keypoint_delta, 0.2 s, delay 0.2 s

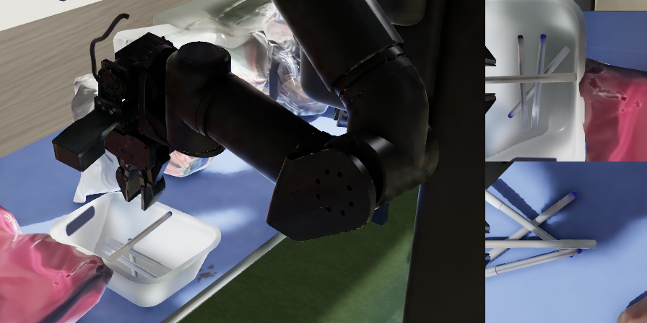R 185 639 1272, -19 98 -1, -8 0 100, 17. L -140 578 914, -5 99 16, -81 -13 57, 23. Camera 724, 0 50 87, 100 0 0

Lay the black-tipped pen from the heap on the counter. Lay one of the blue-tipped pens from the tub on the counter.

R499499500499501505500501496 L504500504505501498500499506
